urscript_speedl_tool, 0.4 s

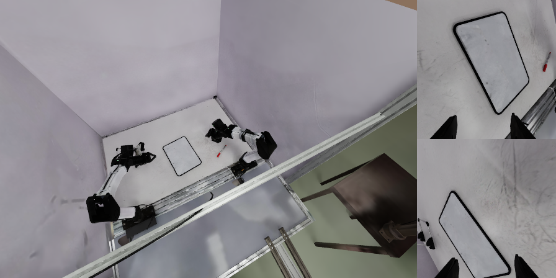R 10 996 623, -54 80 26, 77 60 -21, 57. L -389 963 441, 46 74 49, 84 -54 2, 55. Camera 1136, 0 85 52, 100 0 0

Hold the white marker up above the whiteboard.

speedl(in_tool([0.044, 0.128, -0.049, -0.94, 0.04, 0.52]), a=5) # right
rq_move(131) # right
speedl(in_tool([-0.020, 0.130, 0.097, -0.18, -0.37, -0.54]), a=5) # left
rq_move(91) # left
